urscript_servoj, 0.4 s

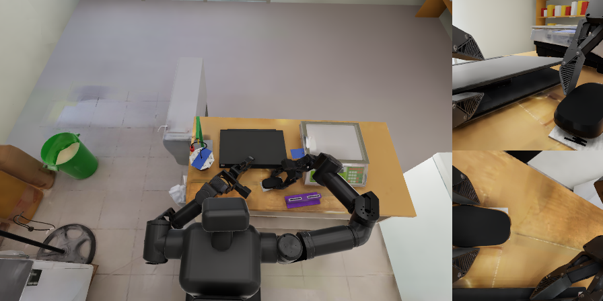R joints 85 -103 -71 -102 -34 -3 68, 373 -257 26, -14 57 -81, 97 23 0, 58. L joints -18 17 -49 -117 -74 13 -43, 472 -129 61, 71 -61 -36, -27 24 -93, 44. Camera -115 -23 1255, 48 2 -88, 4 -100 0
servoj([1.4852, -1.7891, -1.2360, -1.7815, -0.5992, -0.0528, 1.1894]) # right
rq_move(111) # right
servoj([-0.3069, 0.2906, -0.8573, -2.0380, -1.2853, 0.2322, -0.7429]) # left
rq_move(145) # left

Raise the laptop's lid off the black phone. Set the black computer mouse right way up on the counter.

rq_move(141) # right
servoj([-0.3533, 0.3049, -0.8896, -2.0632, -1.2749, 0.2914, -0.7507]) # left
rq_move(146) # left
